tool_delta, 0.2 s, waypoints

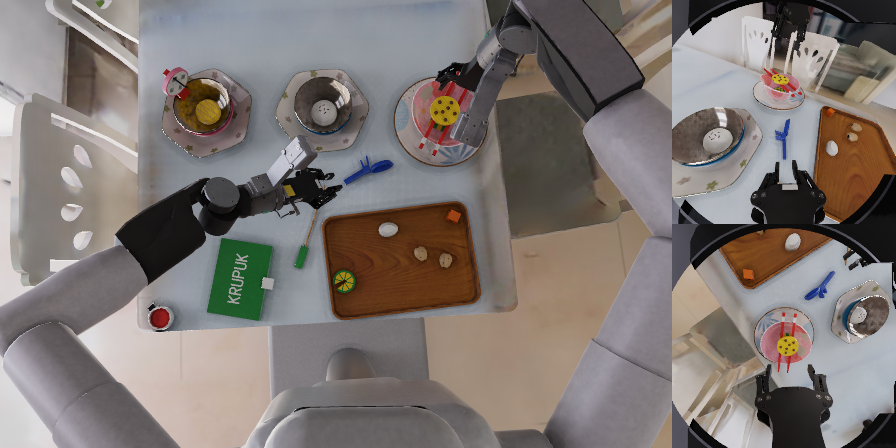R 227 828 370, -7 100 7, -92 -9 37, 67. L -9 964 236, 73 61 30, 47 -13 -87, 24. Camera 1012, 0 99 15, 100 0 0

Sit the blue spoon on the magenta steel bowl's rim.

R500501499500500500501 L501500504501500498501
